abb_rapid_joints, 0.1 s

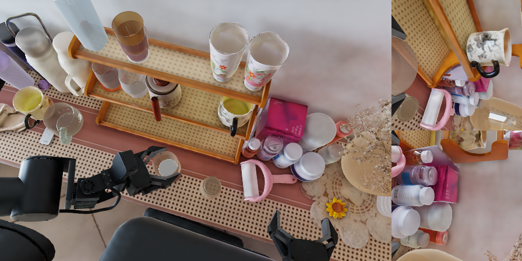R joints 70 -8 -6 -149 -7 4 6, 255 -221 178, 95 16 -28, 17 -99 1, 107. L joints 41 82 -15 -148 45 6 22, 265 122 158, 63 -61 -48, -69 -72 1, 67. Camera 166 14 814, 30 10 -95, 32 -95 0
T_ROB_R: MoveAbsJ [69.7,-8.5,-5.6,-148.8,-6.7,3.8,5.5], vmax, fine, tool0;
T_ROB_R: g_MoveTo 106.6;
T_ROB_L: MoveAbsJ [40.6,82.1,-15.4,-148.4,45.4,5.9,22.2], vmax, fine, tool0;
T_ROB_L: g_MoveTo 67.1;

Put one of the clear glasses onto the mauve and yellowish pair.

T_ROB_L: MoveAbsJ [38.7,77.7,-17.4,-146.8,43.0,8.2,20.3], vmax, fine, tool0;
T_ROB_L: g_MoveTo 86.4;
